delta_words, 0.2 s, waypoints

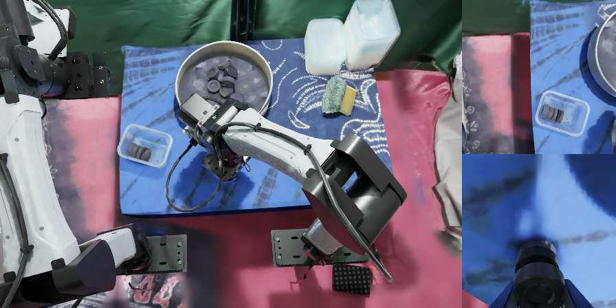R -11 816 227, 1 100 -2, 65 1 76, 30. L -266 563 311, -1 89 46, 100 -1 3, 98. Camera 869, -1 95 30, 100 1 0

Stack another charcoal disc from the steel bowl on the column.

R right 3 down 11 near 3 tipaway 0 close 5 L right 0 tipaway 0
